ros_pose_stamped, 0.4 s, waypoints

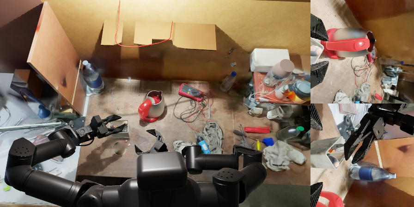R 301 89 245, 60 72 -34, 76 -65 -2, 95. L 396 180 220, 42 -75 -51, -86 -50 4, 42. Camera 39 19 1462, 34 -2 -94, -4 -100 1
right_pose: {position: {x: 0.3010, y: 0.0889, z: 0.2455}, orientation: {x: -0.745, y: -0.340, z: -0.517, w: 0.247}}
right_gripper: {position: 0.0946}
left_pose: {position: {x: 0.3956, y: 0.1799, z: 0.2200}, orientation: {x: 0.758, y: -0.424, z: 0.421, w: 0.262}}
left_gripper: {position: 0.0415}

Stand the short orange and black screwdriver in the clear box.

right_pose: {position: {x: 0.3011, y: 0.0890, z: 0.2457}, orientation: {x: -0.746, y: -0.340, z: -0.517, w: 0.247}}
left_pose: {position: {x: 0.3864, y: 0.1985, z: 0.2523}, orientation: {x: 0.758, y: -0.423, z: 0.423, w: 0.262}}
left_gripper: {position: 0.0418}
